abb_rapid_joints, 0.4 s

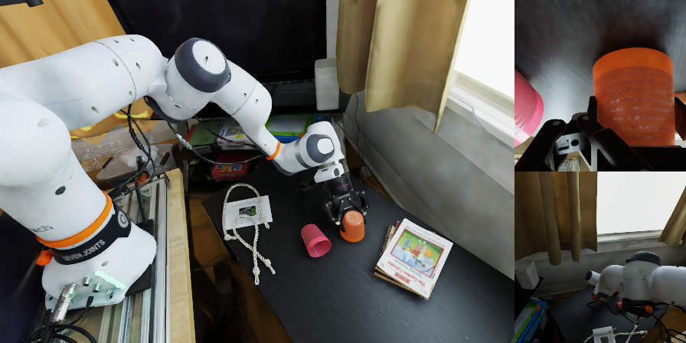R joints 47 94 -36 -72 5 135 125, 587 34 43, 0 -70 -72, 100 -1 1, 68. Camera 289 -358 771, 8 73 -68, 95 -27 -18
MoveAbsJ [47.3,94.0,-36.2,-72.1,4.9,134.8,125.3], vmax, fine, tool0;
g_MoveTo 68.5;

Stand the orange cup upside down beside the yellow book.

MoveAbsJ [45.4,94.2,-34.8,-70.6,2.7,133.7,126.6], vmax, fine, tool0;
g_MoveTo 28.8;
